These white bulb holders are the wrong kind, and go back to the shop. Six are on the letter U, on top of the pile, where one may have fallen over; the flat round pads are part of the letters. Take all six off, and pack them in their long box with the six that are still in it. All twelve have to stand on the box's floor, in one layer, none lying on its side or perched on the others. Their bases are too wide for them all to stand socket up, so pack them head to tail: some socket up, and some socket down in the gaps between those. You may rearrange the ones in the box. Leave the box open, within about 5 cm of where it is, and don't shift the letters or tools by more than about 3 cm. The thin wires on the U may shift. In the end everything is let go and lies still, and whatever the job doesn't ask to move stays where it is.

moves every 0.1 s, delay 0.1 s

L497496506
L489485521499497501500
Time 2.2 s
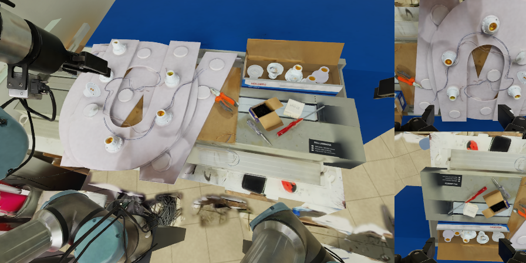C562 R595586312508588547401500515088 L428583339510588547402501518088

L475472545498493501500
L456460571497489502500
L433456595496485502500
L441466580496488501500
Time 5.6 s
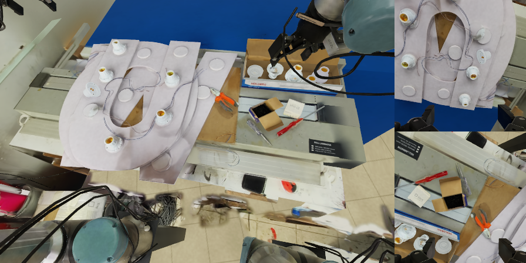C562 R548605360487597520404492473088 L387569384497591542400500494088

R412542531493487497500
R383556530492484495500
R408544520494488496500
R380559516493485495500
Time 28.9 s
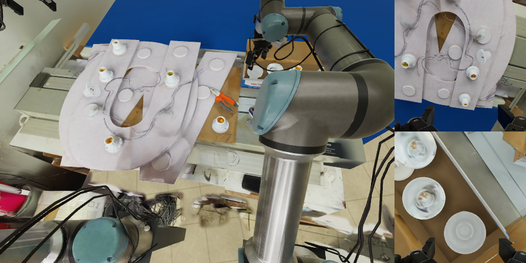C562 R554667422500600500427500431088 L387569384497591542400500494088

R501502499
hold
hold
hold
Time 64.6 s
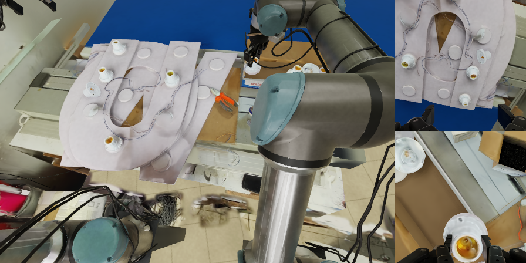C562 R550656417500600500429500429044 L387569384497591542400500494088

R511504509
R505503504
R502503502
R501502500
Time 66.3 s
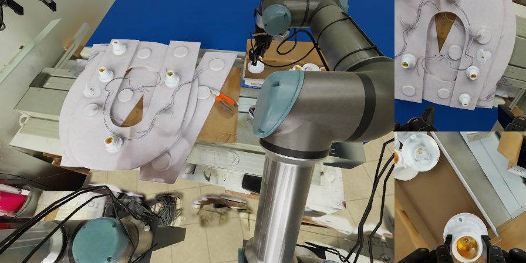C562 R553660420500600500431500427044 L387569384497591542400500494088

R500524499
R500525499
R500525499
R500525500
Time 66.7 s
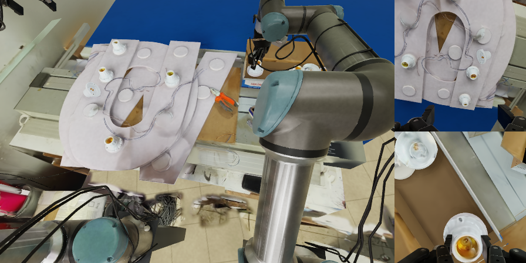C562 R553666419500600500431500427044 L387569384497591542400500494088

R500525500
R500525500
R500525500
R500525500
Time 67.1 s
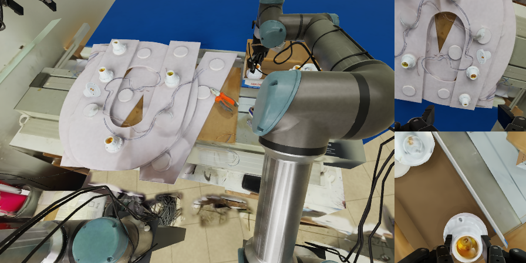C562 R553672419500600500431500427044 L387569384497591542400500494088

R499523499
R499522499
R496517498
R494513497
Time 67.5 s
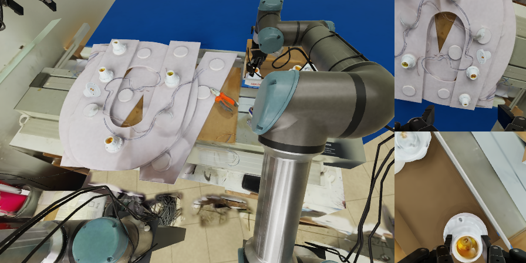C562 R553677419500600500431500427044 L387569384497591542400500494088

R492509496
R491506495
R492504495
R493502496
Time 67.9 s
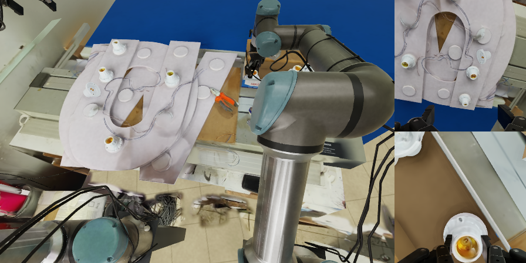C562 R551679418500600500431500427044 L387569384497591542400500494088

R495500497500500500514
R497499498
R498499499
hold
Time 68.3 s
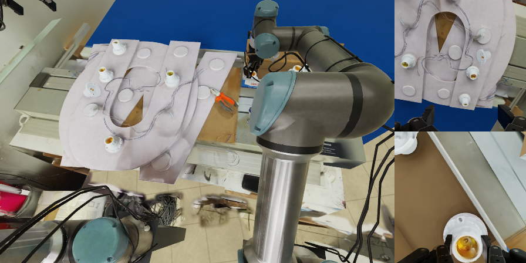C562 R550679418500600500431500428044 L387569384497591542400500494088

hold
R500499499500500500492
R500496499500500500491
R500493499500500500491
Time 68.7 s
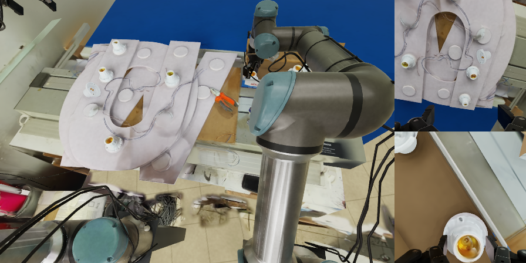C562 R550679418500600500431500428057 L387569384497591542400500494088

R500488500500500500491
R500485500500500500495
R501481501
R501479501
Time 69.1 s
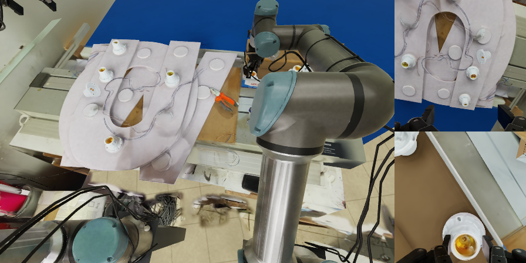C562 R550677417500600499431499428048 L387569384497591542400500494088

R501478501
R501478502
R501477502501500500540
R501476502501500500540
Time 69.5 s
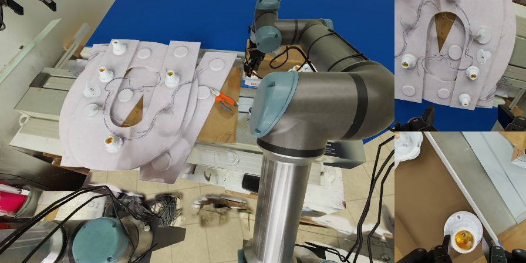C562 R550672417500600499431499428048 L387569384497591542400500494088

R501477502501500500540
R501478502501500500540
R501483502500500500532
R501488502500500500518
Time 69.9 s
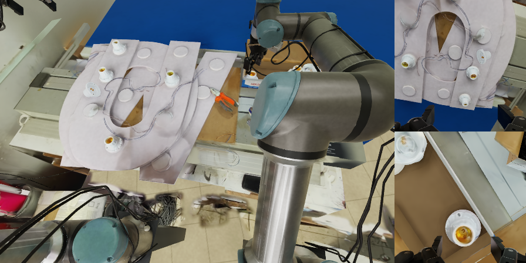C562 R550667417500600499431499428085 L387569384497591542400500494088

R501493501
R501496501
R501497501
R501498502
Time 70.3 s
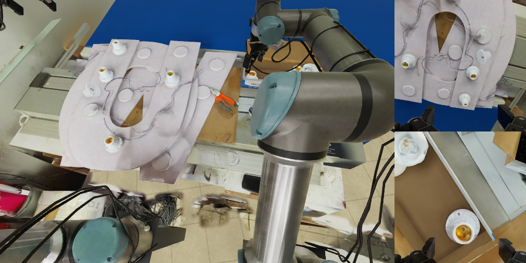C562 R550666417500600499431499428088 L387569384497591542400500494088

R501498502
R501499501
hold
hold
